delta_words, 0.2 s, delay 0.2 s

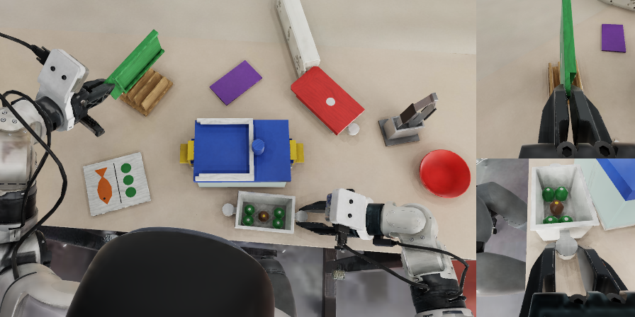R 111 656 103, -82 56 12, 16 1 99, 20. L -213 570 304, 48 54 69, 77 10 -62, 4. Camera 682, 0 95 30, 100 0 0

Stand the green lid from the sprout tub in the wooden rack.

R left 1 near 1 tipaway 0 close 20 L left 13 down 4 away 8 tipnear 7 ccw 5 tipright 2 close 4
